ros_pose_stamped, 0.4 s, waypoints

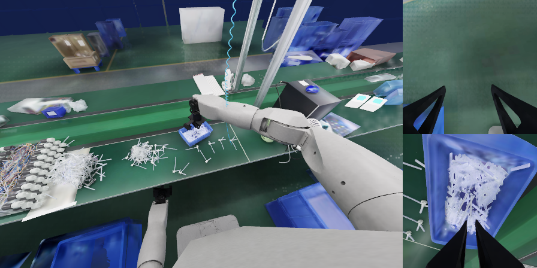R 702 -36 70, 1 0 -100, 80 60 1, 16. L 461 294 -320, 64 8 -76, -7 -98 -17, 89. Base. Head -12 53. Camera 169 47 710, 59 -12 -80, -20 -98 0
right_pose: {position: {x: 0.7024, y: -0.0363, z: 0.0700}, orientation: {x: 0.446, y: 0.895, z: 0.004, w: 0.003}}
right_gripper: {position: 0.0163}
left_pose: {position: {x: 0.4612, y: 0.2942, z: -0.3198}, orientation: {x: -0.937, y: 0.062, z: -0.338, w: 0.067}}
left_gripper: {position: 0.0891}
base: {forward: 0.0000, left: 0.0000, turn_left: 0.000}
head: {pan: -0.206, tilt: 0.923}

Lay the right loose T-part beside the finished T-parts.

right_pose: {position: {x: 0.6653, y: -0.0386, z: 0.0933}, orientation: {x: 0.351, y: 0.936, z: 0.007, w: 0.003}}
right_gripper: {position: 0.0182}
left_pose: {position: {x: 0.4614, y: 0.2942, z: -0.3198}, orientation: {x: -0.937, y: 0.062, z: -0.338, w: 0.067}}
left_gripper: {position: 0.0889}
